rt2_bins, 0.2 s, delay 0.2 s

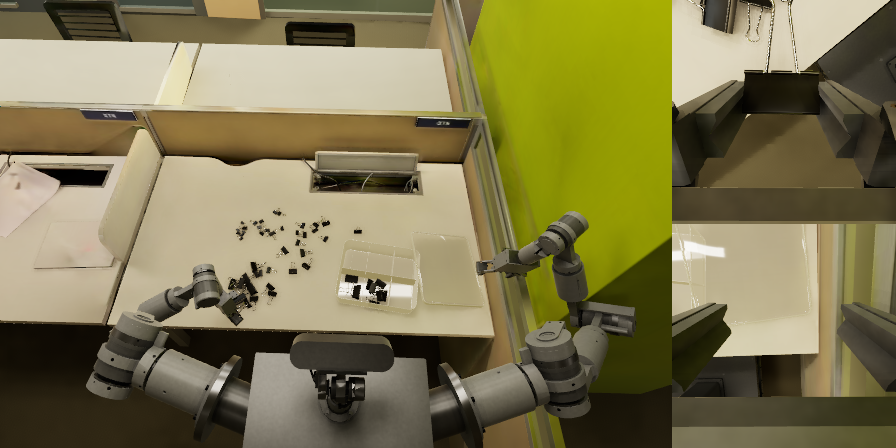R 402 -478 272, 24 3 -97, -4 -100 -4, 74. L 294 374 89, 0 0 -100, -63 -77 0, 48. Camera -178 8 1437, 54 1 -84, 4 -100 1

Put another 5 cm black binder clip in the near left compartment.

0 128 128 128 128 128 128 0 131 111 131 127 127 133 126
